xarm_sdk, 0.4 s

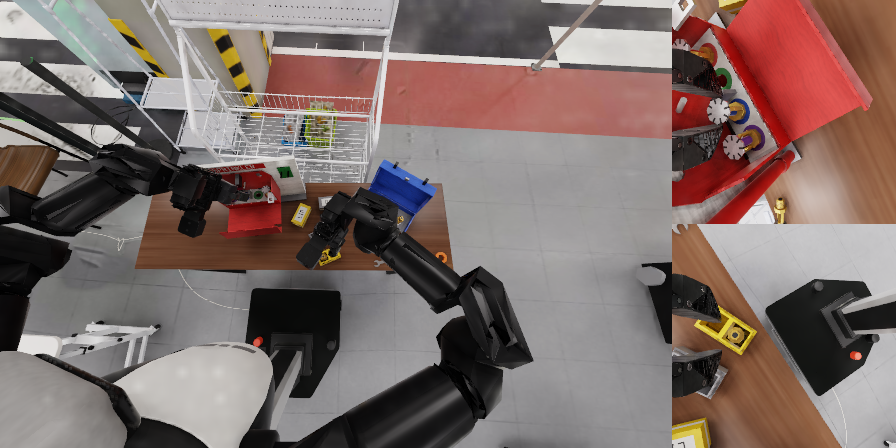R 334 -216 160, -23 14 -96, 53 85 0, 30. L 514 75 196, 33 2 -94, 36 92 15, 29. Camera 240 -253 854, 26 0 -97, 2 -100 0
right.set_servo_cartesian([334.0, -215.9, 160.0, 179.7, -15.5, 148.4])
right.set_gripper_position(261)
left.set_servo_cartesian([514.5, 74.7, 195.7, 171.0, 17.4, 155.7])
left.set_gripper_position(250)

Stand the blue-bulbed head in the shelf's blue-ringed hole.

right.set_servo_cartesian([333.9, -216.0, 160.1, 179.7, -15.6, 148.3])
right.set_gripper_position(269)
left.set_servo_cartesian([514.1, 74.4, 195.2, 171.0, 17.4, 155.7])
left.set_gripper_position(384)
